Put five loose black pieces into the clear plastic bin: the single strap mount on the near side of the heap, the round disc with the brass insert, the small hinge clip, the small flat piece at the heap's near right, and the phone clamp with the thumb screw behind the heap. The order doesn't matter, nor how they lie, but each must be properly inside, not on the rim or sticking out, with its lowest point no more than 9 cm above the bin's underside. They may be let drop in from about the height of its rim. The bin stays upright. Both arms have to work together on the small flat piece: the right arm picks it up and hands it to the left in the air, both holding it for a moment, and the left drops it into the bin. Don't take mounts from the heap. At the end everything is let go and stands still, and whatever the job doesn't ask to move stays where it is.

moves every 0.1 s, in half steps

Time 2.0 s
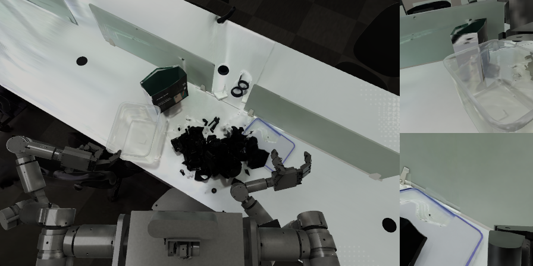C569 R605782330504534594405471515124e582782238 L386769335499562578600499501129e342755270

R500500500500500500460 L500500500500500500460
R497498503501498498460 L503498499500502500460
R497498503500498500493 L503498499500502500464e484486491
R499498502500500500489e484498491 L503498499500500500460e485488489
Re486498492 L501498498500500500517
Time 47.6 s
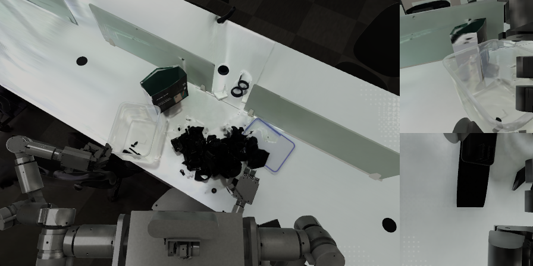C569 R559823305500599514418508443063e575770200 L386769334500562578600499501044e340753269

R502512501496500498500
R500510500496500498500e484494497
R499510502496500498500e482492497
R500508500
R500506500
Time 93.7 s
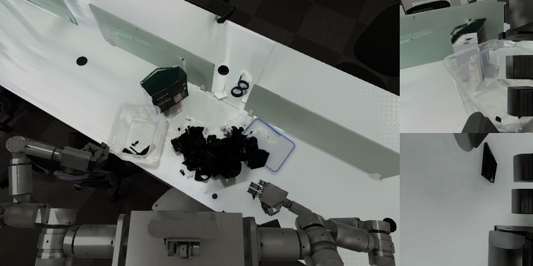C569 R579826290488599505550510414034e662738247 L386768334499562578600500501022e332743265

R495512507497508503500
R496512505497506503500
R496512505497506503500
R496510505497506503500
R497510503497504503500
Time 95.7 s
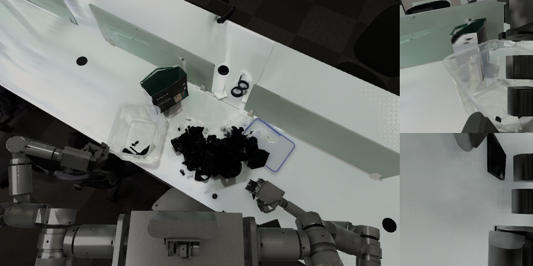C569 R577833292484599501542508409034e658747242 L386768334499562578600500501022e332743265

R500504500
R500504500
hold
hold
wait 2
R494500504
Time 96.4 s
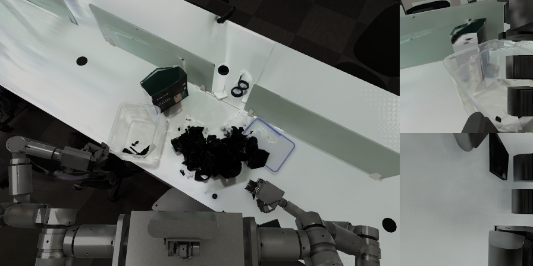C569 R577834292484599501542508409034e658748242 L386768334499562578600500501022e332743265

R491502507
R491502507
R493500506
R494500504
R494500504
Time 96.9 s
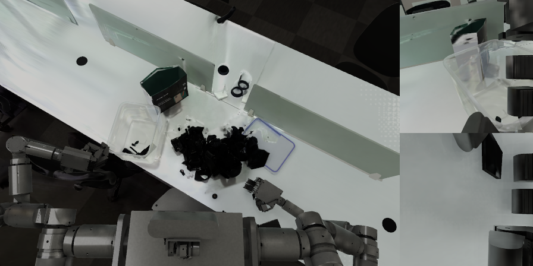C569 R576835294484599501542508409034e657749242 L386768334499562578600500501022e332743265

R494502504
R496500505
R496500505
R496502505
R497500503
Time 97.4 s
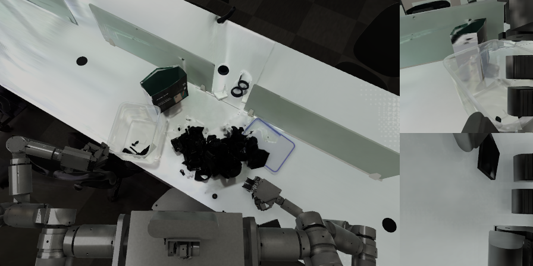C569 R574835295484599501542508409034e656750243 L386768334499562578600500501022e332743265

R497500501
R497502503
R497500503
R497500503
R497500503
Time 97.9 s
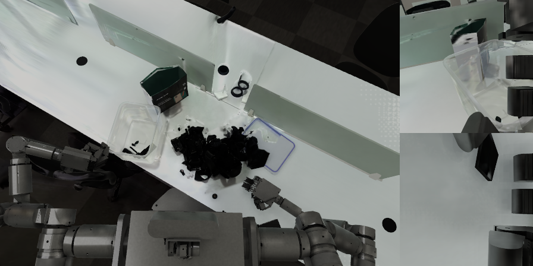C569 R573835295484599501542508409034e656750243 L386768334499562578600500501022e332743265

R495500502
R497502503
R497500503
R497500503
hold
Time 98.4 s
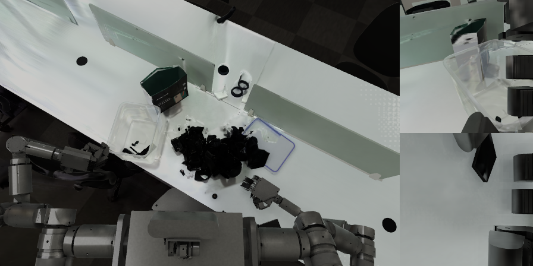C569 R572835296484599501542508409034e656751243 L386768334499562578600500501022e332743265

hold
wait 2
R506498501503496499500
R510496502505492498500
R510496502505490498500
R507498503503494499500
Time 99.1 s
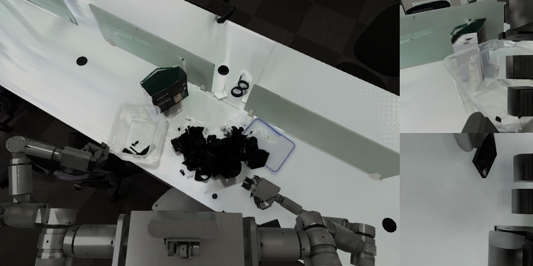C569 R573834297484599503546510412034e656750245 L386768334499562578600500501022e332743265

R507500505503496499500
R506500507503494499500
R506500507503492499500
R504500506504494500500
R505500504504496500500
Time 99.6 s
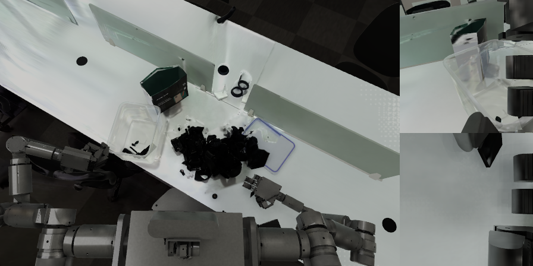C569 R575834298485599505551512415034e656749247 L386768334499562578600500501022e332743265

R501500503
R498502504
hold
R500504500
R501504498
